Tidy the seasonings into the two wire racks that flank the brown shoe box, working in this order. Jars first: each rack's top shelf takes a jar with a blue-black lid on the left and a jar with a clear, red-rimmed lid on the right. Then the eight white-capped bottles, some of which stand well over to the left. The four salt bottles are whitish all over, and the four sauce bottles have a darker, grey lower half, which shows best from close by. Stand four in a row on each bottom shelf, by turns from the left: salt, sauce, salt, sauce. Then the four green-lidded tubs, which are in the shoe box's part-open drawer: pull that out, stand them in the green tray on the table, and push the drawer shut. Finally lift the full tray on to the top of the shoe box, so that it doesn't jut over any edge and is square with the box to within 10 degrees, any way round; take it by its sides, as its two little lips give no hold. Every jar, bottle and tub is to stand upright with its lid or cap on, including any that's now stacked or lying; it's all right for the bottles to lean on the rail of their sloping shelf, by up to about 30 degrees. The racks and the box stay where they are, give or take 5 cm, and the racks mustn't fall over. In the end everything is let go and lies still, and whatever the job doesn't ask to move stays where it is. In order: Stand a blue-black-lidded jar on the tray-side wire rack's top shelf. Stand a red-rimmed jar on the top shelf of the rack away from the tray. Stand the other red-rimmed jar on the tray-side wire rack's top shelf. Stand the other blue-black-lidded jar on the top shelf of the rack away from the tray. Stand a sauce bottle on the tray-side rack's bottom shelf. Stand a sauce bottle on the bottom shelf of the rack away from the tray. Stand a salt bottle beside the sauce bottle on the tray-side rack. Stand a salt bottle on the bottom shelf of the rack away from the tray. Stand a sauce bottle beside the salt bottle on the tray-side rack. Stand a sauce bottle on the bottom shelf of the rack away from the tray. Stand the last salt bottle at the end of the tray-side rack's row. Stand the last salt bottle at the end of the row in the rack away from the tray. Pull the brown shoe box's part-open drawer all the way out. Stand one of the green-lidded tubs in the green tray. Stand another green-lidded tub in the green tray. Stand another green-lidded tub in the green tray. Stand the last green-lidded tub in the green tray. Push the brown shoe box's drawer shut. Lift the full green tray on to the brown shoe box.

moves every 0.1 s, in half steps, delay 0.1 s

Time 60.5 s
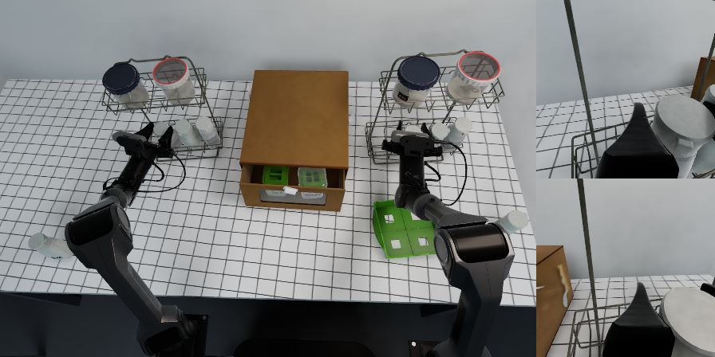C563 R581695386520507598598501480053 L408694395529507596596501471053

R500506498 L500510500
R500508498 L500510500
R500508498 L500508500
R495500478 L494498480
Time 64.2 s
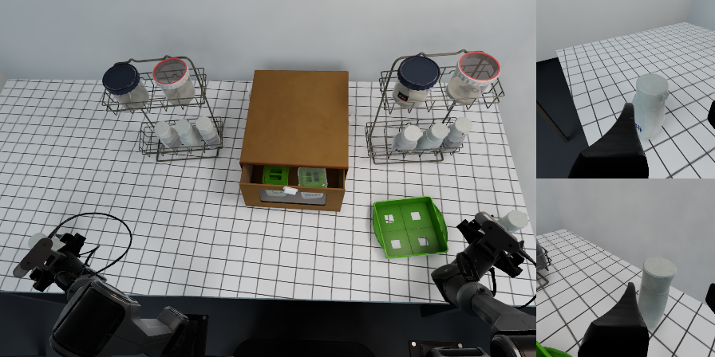C563 R623700312577530557559500420070 L343699307420538546550501587069

R549528534500498500500 L442536529
R546524542 L441536531
R543520543 L446534530
R537514542 L454530528
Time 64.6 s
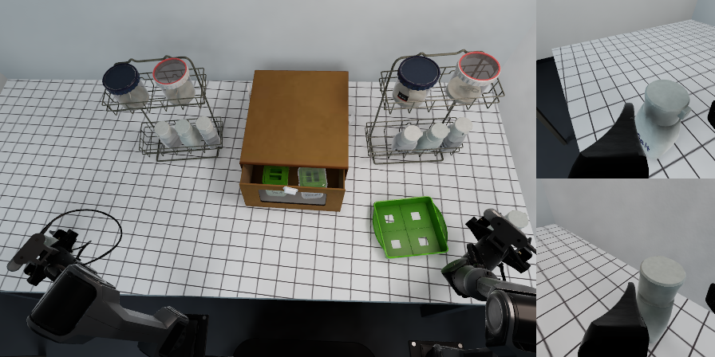C563 R631706316577532556560498420070 L333705312420538546550501587069

R534510537 L461528524
R523502526 L475520517
R512496517 L489514510
R504494511 L497508505
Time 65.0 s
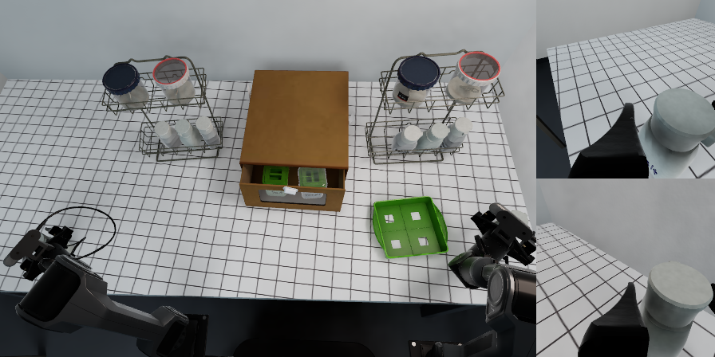C563 R635708319576532557560498420070 L329707314420538546550501587069

R502492509 L499506504
R502492509 L499506504
R502492509 L499506504
R503494507504500501460 L500506502500500502460
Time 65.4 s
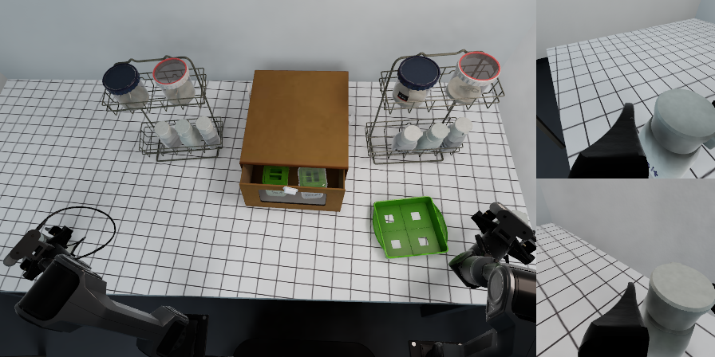C563 R635708320576532557560499420070 L328708314420538546550501587069

R501496504502500500460 L501504502500500500460
R500498502502500500460 L501502502500500500460
R500498500500500500460 L502502500500500500460
R500500500500500500460 L500502500500500500460
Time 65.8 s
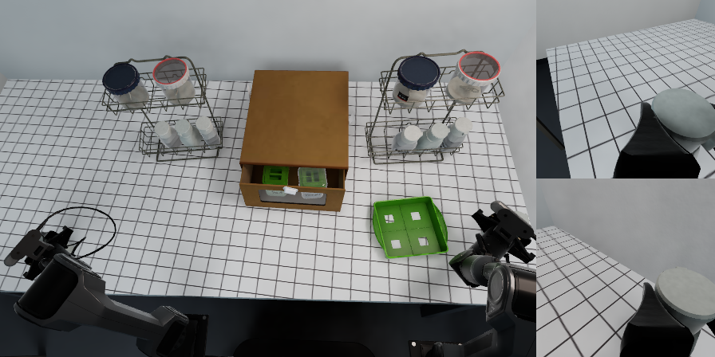C563 R635707321576531557560500420041 L328708315419537546550501587041

R500500500500500500460 L500502500500500500460
hold
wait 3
R500476500 L502478499
R498452501 L502454500
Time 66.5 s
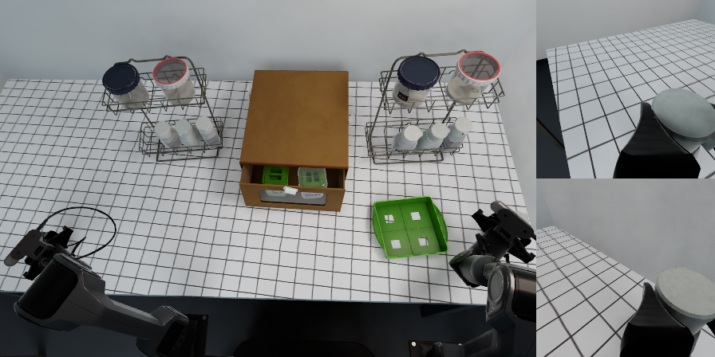C563 R635707321576531557560500420041 L328708315419537546550501587041

R484428508502496500490 L515428514500508500490
R473414518504492499490 L524402530503516505490
R435414538507480497490 L548392567508534510490
R402418557507468497490 L572394595509548512490
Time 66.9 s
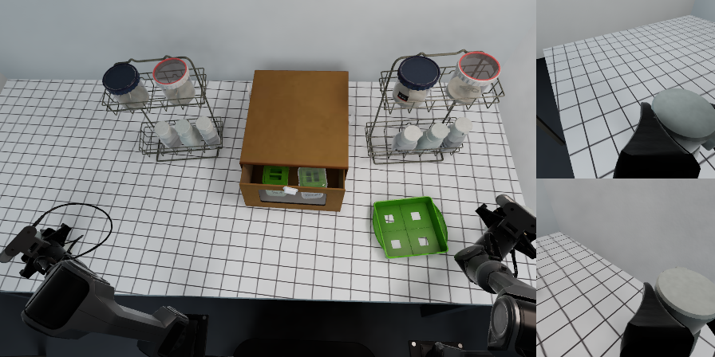C563 R632698322574532559562501422041 L331702316423541549554501584041

R375430569509462498490 L596410617511560513490
R361440576508458500490 L609422629512568511490
R354448579510458500490 L617430632514572510490
R352454578510456500490 L622430636519576508490
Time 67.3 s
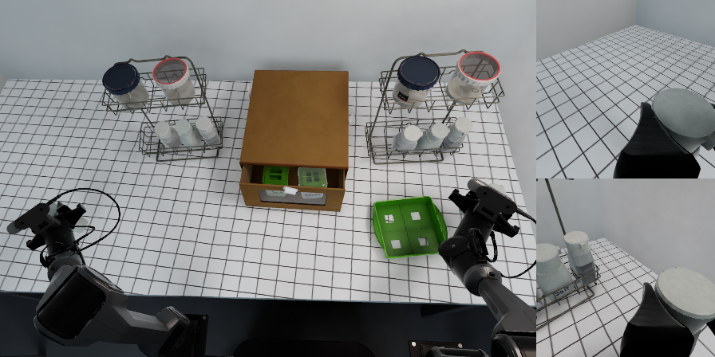C563 R609688335557529577580503439041 L348693337445537575581500559041

R352456580511458498490 L624430636521578505490
R351460582509460498490 L626438637520578501490
R356466587507462496490 L624450634517576498490
R360468588507464496490 L621456633515574497490
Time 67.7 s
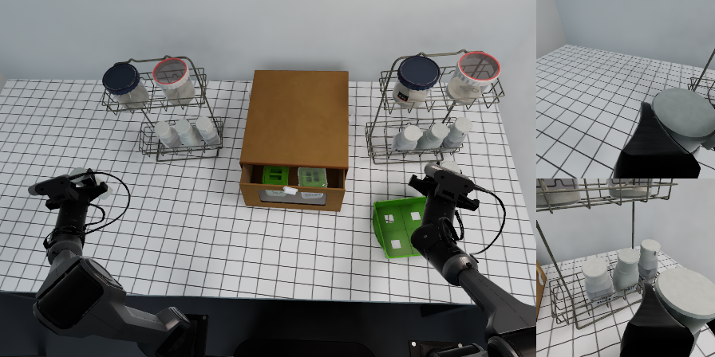C563 R585682348538525589591505460041 L367686359482530594598497520041

R381476587507470497490 L603462621513564499490
R398478585507474497490 L588466607512552501490
R425482573507480497490 L564470585510538502490
R445484561507484496490 L548474567510526502490
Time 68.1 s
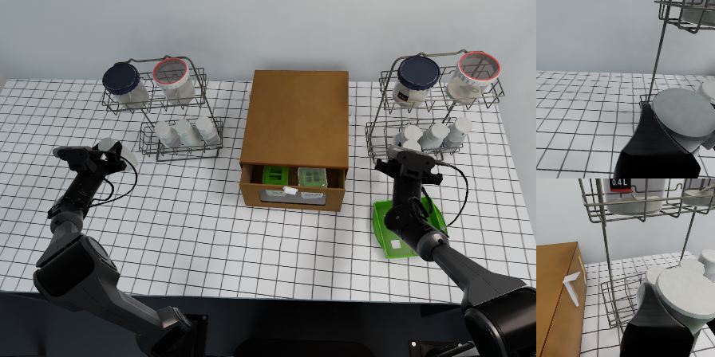C563 R568681362525524594596506473041 L382684378513526596599496488041

R467484535505490497490 L528474539508514500490
R479484518504494499490 L514474520508506500490
R486484507504496499490 L506472508508502500490
R489482504 L505470505508502502490
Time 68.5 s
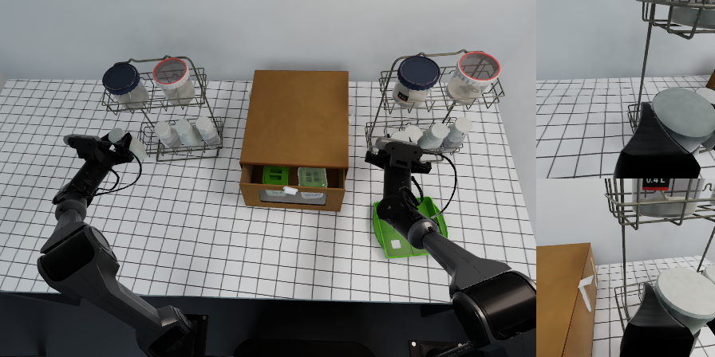C563 R565682366522523595597505476041 L385685382518525595598496482041

R491482504 L503470505508502502490
R491482504 L503470505508502502490
R491484502 L503474505506502501490
R494488501 L503480503
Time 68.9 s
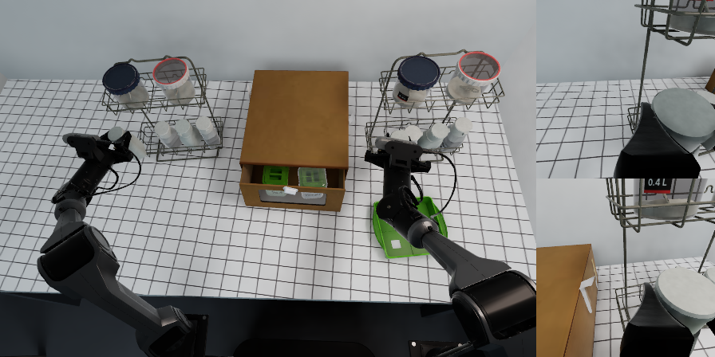C563 R565681367522522595597505477041 L385683383519524595598497481041

R498490500 L502486500
R500492500 L502490499
R500494500 L500492498
R500494500 L500494500
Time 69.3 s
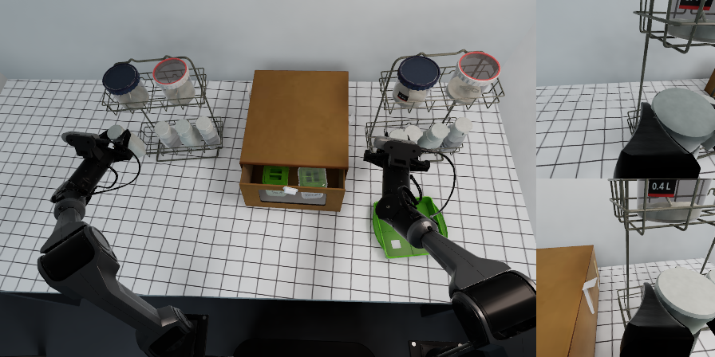C563 R564680367521522595597505477041 L385682383519523595598497481041

R502496500
hold
hold
hold
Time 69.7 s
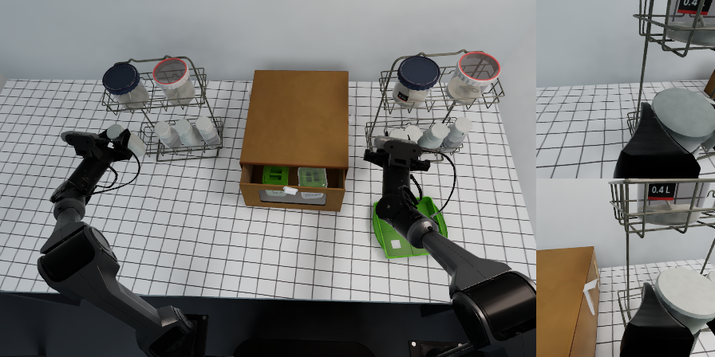C563 R564680367521522595597505477041 L385681383519523595598497481041

hold
R492500515506494501490 L507498514500508498490
R483498529514488503490 L515496530501518496490
R484504558518482500490 L523508551500524500490
R497510582520482494490 L528528562500526502490
R512524581515488489490 L525550557497522503490
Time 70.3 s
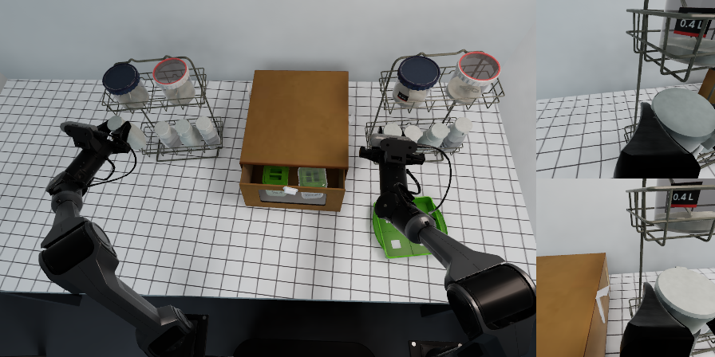C563 R561680374512513598599505488041 L388679390529520593595499470041

R518536572511494486490 L520562548497516503490
R519548552507498489490 L511570531497510503490
R518558537503500495490 L506570520497508505490
R516554518 L502562509499504504490
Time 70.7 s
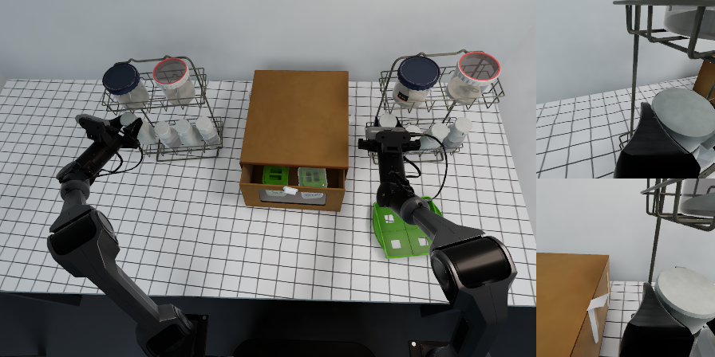C563 R562686384508508599600499492041 L391688397536522591593500463041

R513552505 L500552502
R509552496 L499544498
R508544492 L499546494
R508534492 L499540494
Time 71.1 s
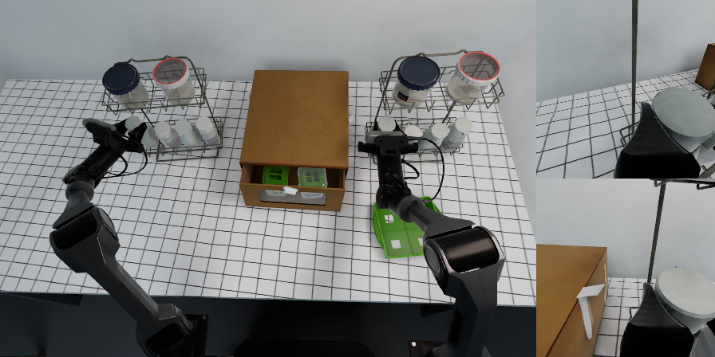C563 R563692385508508599600498492041 L391692397537521590592502462041

R506524493 L499532496
R505516495 L497524497
R505512495 L497522497
R505512495 L497522497
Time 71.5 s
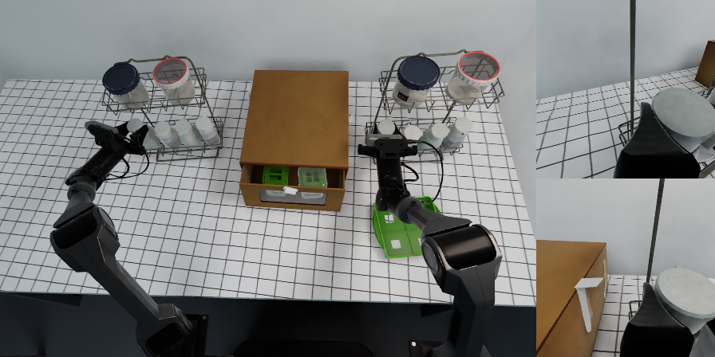C563 R563694385508508599600499492041 L391693397537521590592502462041

R505512495 L499522498
R505512497500502502514 L499520498496500499514
R502508499500502502514 L499512498498500500514
R502504499500500502512 L500506500498500500512
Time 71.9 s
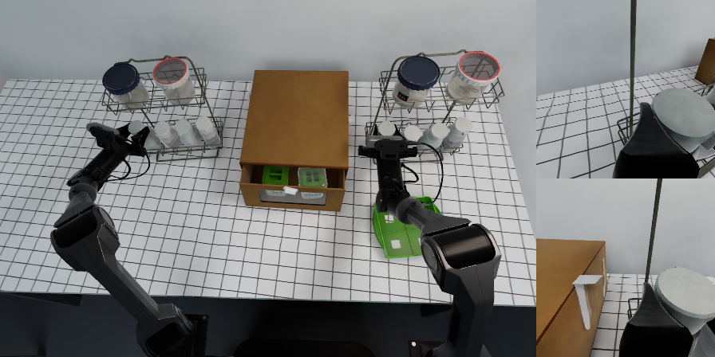C563 R563694384509506599600499491053 L391695396538521590592501461052

R500510498 L498506500
R500514498494500501500 L498508500
R500514498494500501500 L498508500
R500512498 L498508500
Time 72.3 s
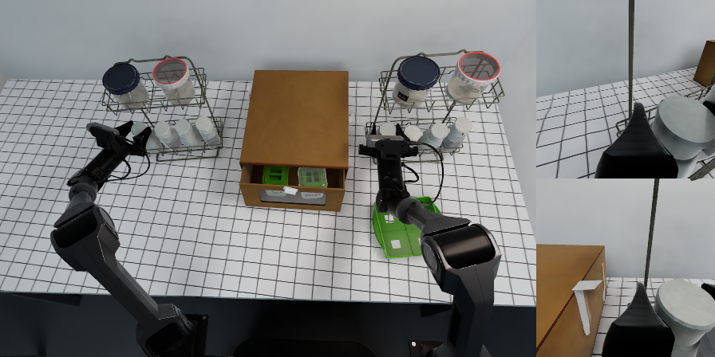C563 R564693384509506599600500491053 L392695396538521590592501461053

R500512498 L496508499
R500510498 L496508499
R500500482 L490498481
R498490465 L484486465
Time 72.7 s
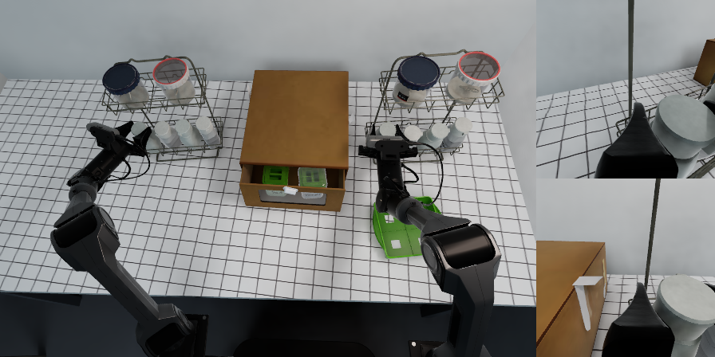C563 R563695384509508599600500491053 L392695396538522590592501461053

R495482450 L476472443499496504500
R493474443 L475458432503496507500
R492468437 L492456428507492516500
R495464433 L510460430509490525500
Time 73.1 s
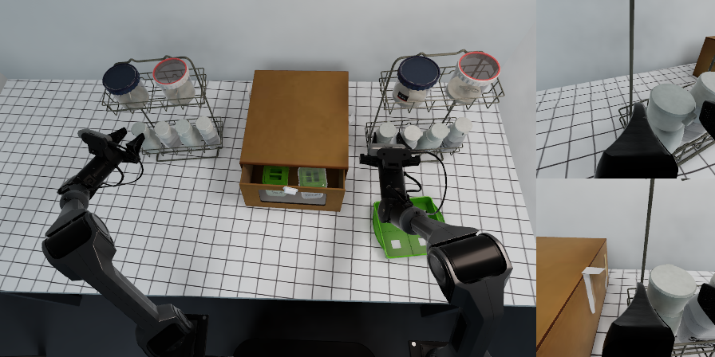C563 R563693374508510599600500492053 L388691386534524591593504465053

R496466439 L544470434509480541500
R498468448 L566478439508472553500
R499476469 L602490444498472567500
R501484486 L626498446491474574500
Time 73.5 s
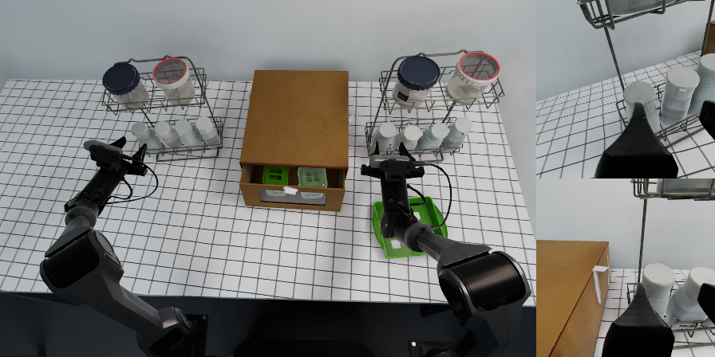C563 R562688365508510599600501491053 L398688375515529594592530476053

R503490497 L641504441478490577500
R502492500 L645508436463506578500
R502492500 L646510432453524575500
R502494500 L647512428449538576500
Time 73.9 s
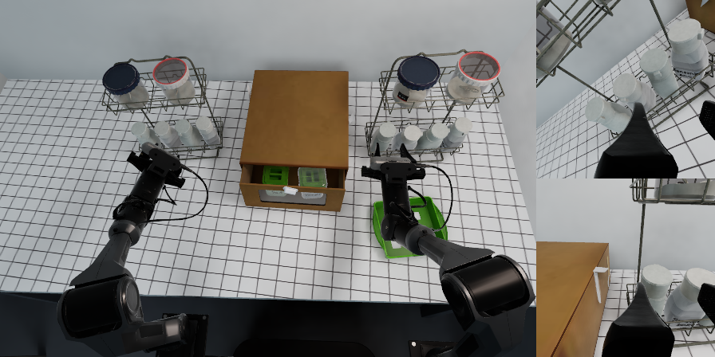C563 R562688365509509599600500491053 L423689366500548588569563465053

L645508427449550568481
L649502426446558561481
L649500426445568540490
L645498425442572521500
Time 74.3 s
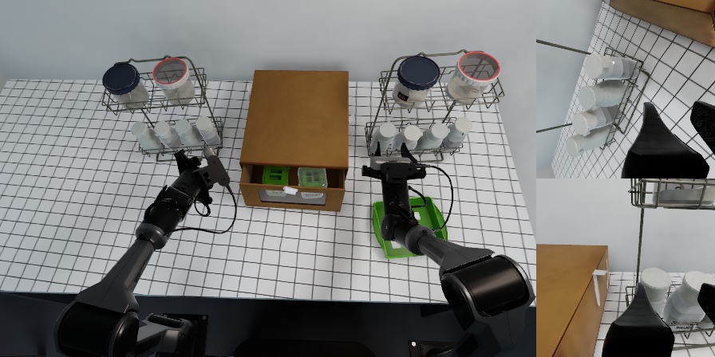C563 R562687365509508599600500491053 L448690354503573569527565429035

L628502436444572503500
L614508443448566492500
L588508457460552488500
L567504467470542487500
